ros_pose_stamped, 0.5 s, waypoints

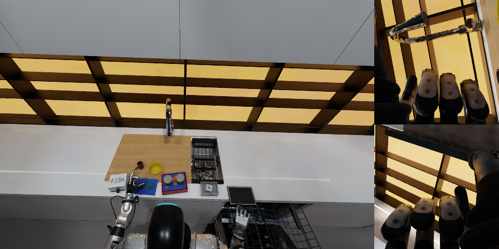R 204 -373 18, 88 -25 -40, -39 9 -92, 31, tips -6 -73 142, -5 -119 144, 3 -82 91, 19 -84 92, 32 -91 85. L 321 194 150, 53 -81 23, 81 57 15, 82, tips -13 51 139, -15 155 138, 6 89 85, 19 95 84, 32 100 78. Camera -66 -42 963, 71 -1 -71, 1 -100 3
right_pose: {position: {x: 0.2044, y: -0.3731, z: 0.0184}, orientation: {x: -0.511, y: 0.664, z: -0.440, w: 0.324}}
right_gripper: {position: 0.0311}
right_thumb: {thumb_x: -0.0064, thumb_y: -0.0730, thumb_z: 0.1422}
right_index: {index_x: -0.0054, index_y: -0.1192, index_z: 0.1437}
right_middle: {middle_x: 0.0034, middle_y: -0.0825, middle_z: 0.0913}
right_ring: {ring_x: 0.0187, ring_y: -0.0841, ring_z: 0.0918}
right_little: {little_x: 0.0319, little_y: -0.0911, little_z: 0.0845}
left_pose: {position: {x: 0.3206, y: 0.1945, z: 0.1504}, orientation: {x: 0.337, y: 0.520, z: -0.317, w: 0.718}}
left_gripper: {position: 0.0820}
left_thumb: {thumb_x: -0.0132, thumb_y: 0.0511, thumb_z: 0.1390}
left_index: {index_x: -0.0148, index_y: 0.1551, index_z: 0.1380}
left_middle: {middle_x: 0.0059, middle_y: 0.0888, middle_z: 0.0853}
left_ring: {ring_x: 0.0189, ring_y: 0.0951, ring_z: 0.0844}
left_little: {little_x: 0.0324, little_y: 0.1001, little_z: 0.0784}

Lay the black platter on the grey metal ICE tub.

right_pose: {position: {x: 0.2041, y: -0.3751, z: 0.0028}, orientation: {x: -0.501, y: 0.653, z: -0.450, w: 0.347}}
right_gripper: {position: 0.0290}
left_pose: {position: {x: 0.3206, y: 0.1944, z: 0.1505}, orientation: {x: 0.337, y: 0.519, z: -0.317, w: 0.718}}
